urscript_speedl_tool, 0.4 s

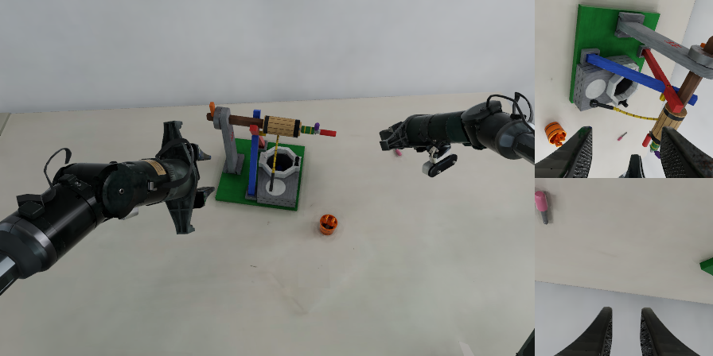R 271 598 526, -39 73 55, -85 -6 -52, 21. L -106 483 337, 35 72 60, -10 -61 79, 48. Camera 714, 0 83 56, 100 0 0

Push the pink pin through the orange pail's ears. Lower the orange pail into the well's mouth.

speedl(in_tool([0.079, -0.104, 0.053, 0.32, 0.08, 0.24]), a=5) # right
rq_move(199) # right
speedl(in_tool([-0.004, 0.020, 0.019, -0.23, 0.03, 0.47]), a=5) # left
rq_move(132) # left
